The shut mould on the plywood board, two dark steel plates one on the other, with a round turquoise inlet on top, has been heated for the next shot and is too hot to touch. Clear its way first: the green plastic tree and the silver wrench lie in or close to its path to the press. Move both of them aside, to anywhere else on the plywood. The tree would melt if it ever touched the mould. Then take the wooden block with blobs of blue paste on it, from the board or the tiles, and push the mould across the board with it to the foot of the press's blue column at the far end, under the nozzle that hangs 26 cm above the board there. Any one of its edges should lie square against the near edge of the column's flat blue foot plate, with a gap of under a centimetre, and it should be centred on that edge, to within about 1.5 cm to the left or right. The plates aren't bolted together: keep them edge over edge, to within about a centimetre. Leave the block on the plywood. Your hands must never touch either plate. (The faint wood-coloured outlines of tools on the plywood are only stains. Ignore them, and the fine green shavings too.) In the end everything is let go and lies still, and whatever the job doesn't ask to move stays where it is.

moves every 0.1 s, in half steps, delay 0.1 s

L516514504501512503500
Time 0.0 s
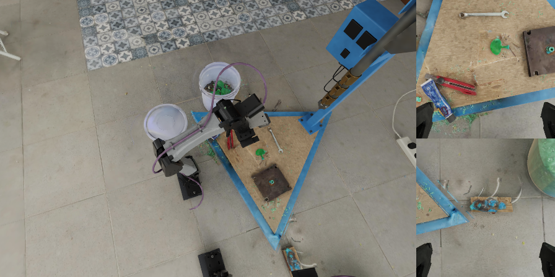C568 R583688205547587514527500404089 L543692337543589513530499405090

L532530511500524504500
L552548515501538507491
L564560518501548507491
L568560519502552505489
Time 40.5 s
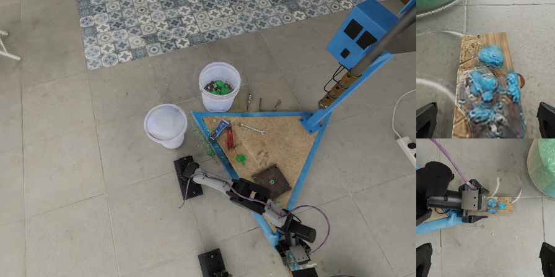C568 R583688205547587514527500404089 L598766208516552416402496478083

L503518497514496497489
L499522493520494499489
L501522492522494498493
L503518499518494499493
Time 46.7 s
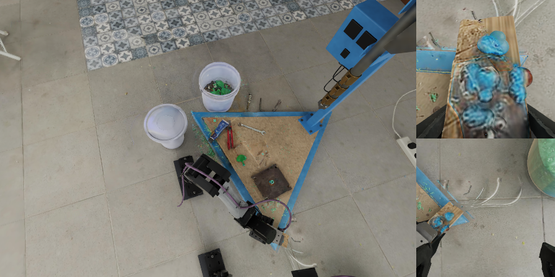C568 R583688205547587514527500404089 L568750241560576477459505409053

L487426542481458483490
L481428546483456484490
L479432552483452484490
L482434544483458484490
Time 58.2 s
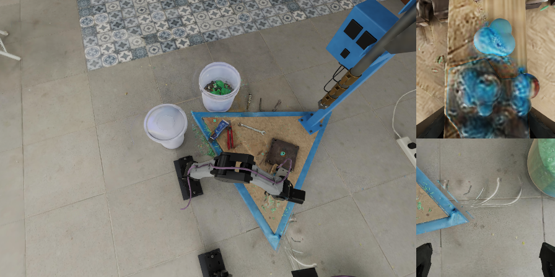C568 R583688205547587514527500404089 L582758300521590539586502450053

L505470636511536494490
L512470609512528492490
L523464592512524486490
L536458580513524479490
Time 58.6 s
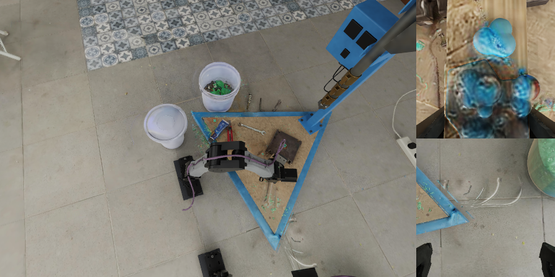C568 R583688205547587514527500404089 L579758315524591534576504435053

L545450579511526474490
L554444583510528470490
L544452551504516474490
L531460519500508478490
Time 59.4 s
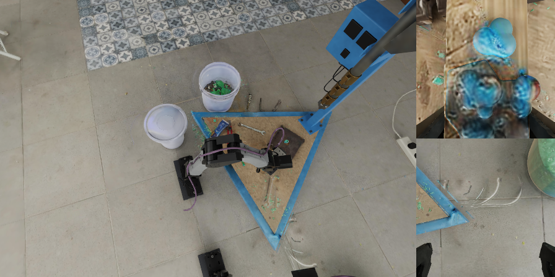C568 R583688205547587514527500404089 L578758322528592529568502426053

L499474471491498490490
L497476471490498492490
L498476473490498494490
L492478482494498493490
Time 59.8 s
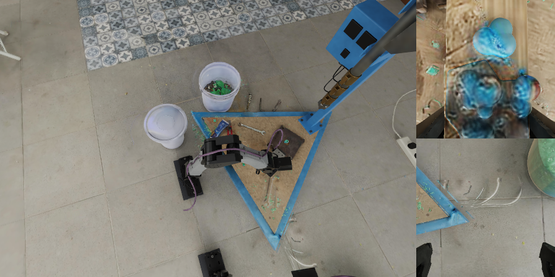C568 R583688205547587514527500404089 L578758320528592527569500427053

L488480487496500494490
L483484489500500496490
L489482491
L494482493500498494490
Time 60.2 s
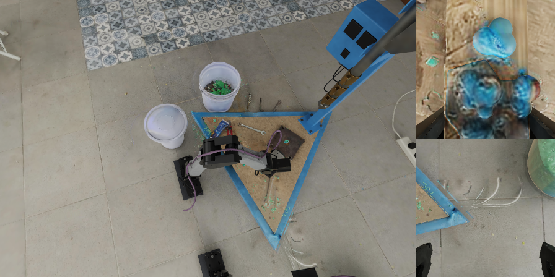C568 R583688205547587514527500404089 L576758319528592527569500428053

L495482496
L495482496
L497482497
L497482497
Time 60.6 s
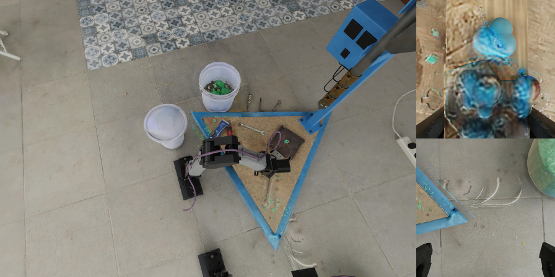C568 R583688205547587514527500404089 L576758318529592528570500428053

L495482496
L497482497
L496482498
L496482498
L496482498
L497482497
L496482498
L499482497
L501482498
L501482498
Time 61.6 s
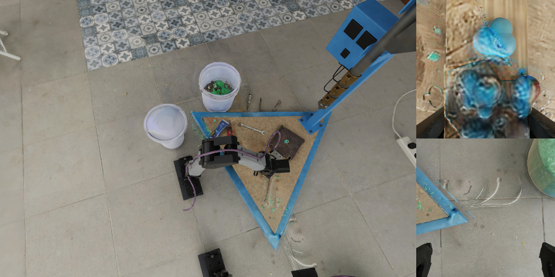C568 R583688205547587514527500404089 L575758318528592528570500428053

L501494498505500493490
L501502498508500490490
L501508498513500490490
L500508500510500491490
L502504501505500493516
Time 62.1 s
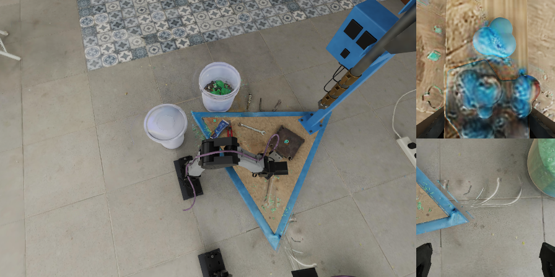C568 R583688205547587514527500404089 L575760318532589533569502428053

L502502501502500496516
L501500498499500497514
L505496498
L505496498
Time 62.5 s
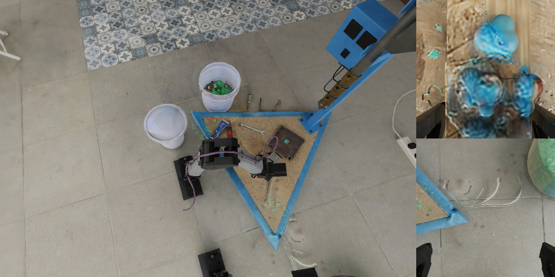C568 R583688205547587514527500404089 L574760318532589534569502428067

L504496500
L505492498511500485500
L503490497521500474500
L505484498530500463500
L509478499535500458500
L512478503535498456500
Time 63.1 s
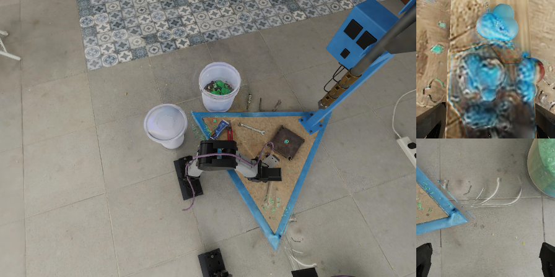C568 R583688205547587514527500404089 L573761317542580543569503427067

L512478503536498454500
L512480503536498454500
L514482503539498453500
L519482506528498464500
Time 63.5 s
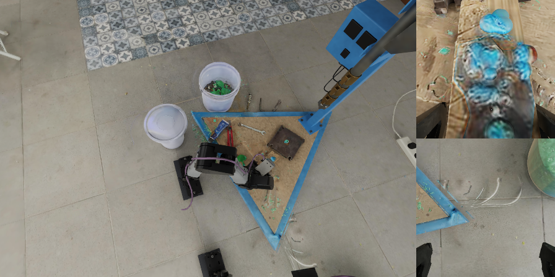C568 R583688205547587514527500404089 L572760316556562555569503427067

L518482508517498475500
L516482504508500486500
L514484503505498489500
L509488504504498491500
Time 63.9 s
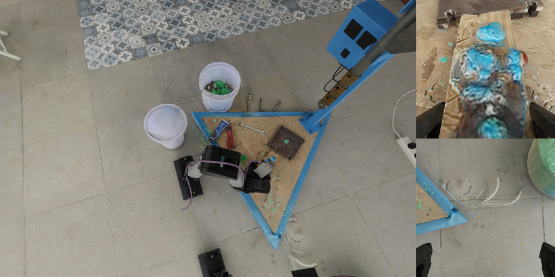C568 R583688205547587514527500404089 L573760316560554559569502427067

L507490503503498493500
L507490503502498494500
L507492503504500495500
L507492503504500495500
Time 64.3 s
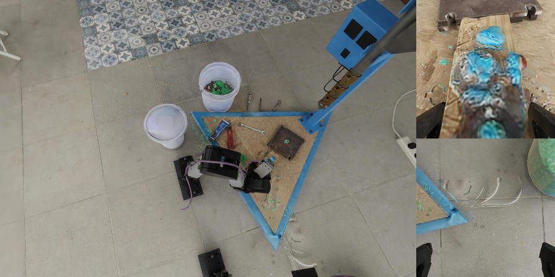C568 R583688205547587514527500404089 L573759316561553559569502427067

L506492502502500494500
L506492502502498494500
L506492502502498494500
L506492502502498494500
L507492505502498494500
L505492504502498494500
L506494502
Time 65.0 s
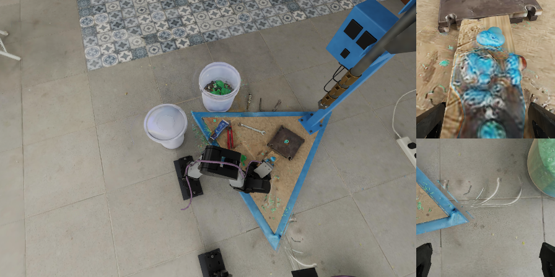C568 R583688205547587514527500404089 L573759316561553559569502427067

L506494502
L506494502
L506496502
L506496500
L506496502
L506496502
L506494500
L504494502
L504494502
L506496502
L504496502502500496460
L504496502502500496460
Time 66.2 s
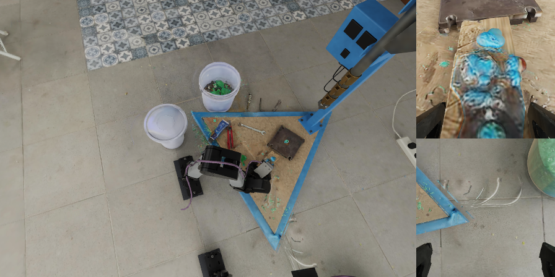C568 R583688205547587514527500404089 L573759316561552560569502428053

L504496500502500496460
L504496500502500496460
L506496500502500496460
L505488504491500505490
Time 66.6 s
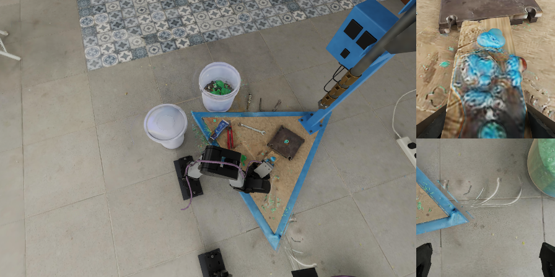C568 R583688205547587514527500404089 L573759316561552560569502428054

L502482505481500514490
L506474507473500519490
L508472508469500522490
L510486508475502520490
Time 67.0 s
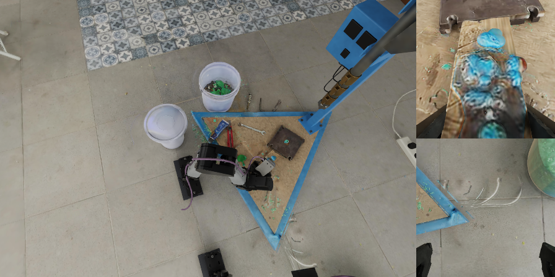C568 R583688205547587514527500404089 L574756318556562555570501428054

L512498507479504519490
L504512510484504517490
L495520513488502519490
L483522519492500518490
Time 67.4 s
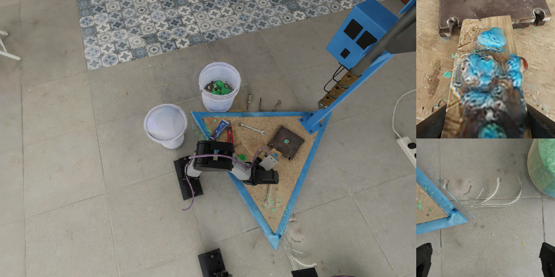C568 R583688205547587514527500404089 L576755320552568551570500429054

L475522524496496520490
L478512532500494515490
L483502536504492512490
L494490545504496506490
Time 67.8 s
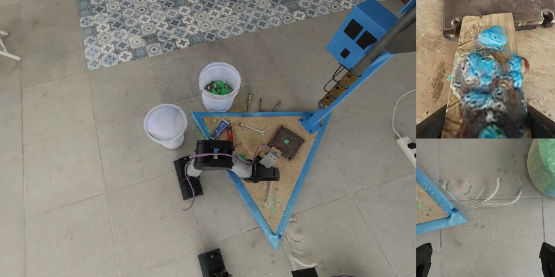C568 R583688205547587514527500404089 L576755322550570551571500430053

L505480556507500499490
L512478572505512498490
L520476584506522496490
L526478599506532496490
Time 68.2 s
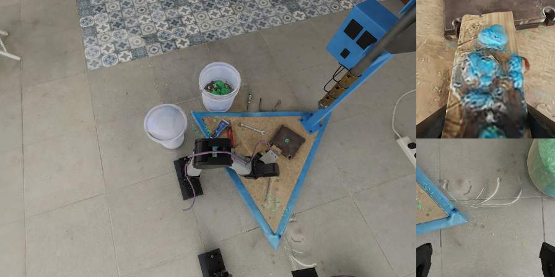C568 R583688205547587514527500404089 L576755326551572548567502426053

L532478606509536495490
L532478591509532493490
L527480587509530493490
L523484585507530494490
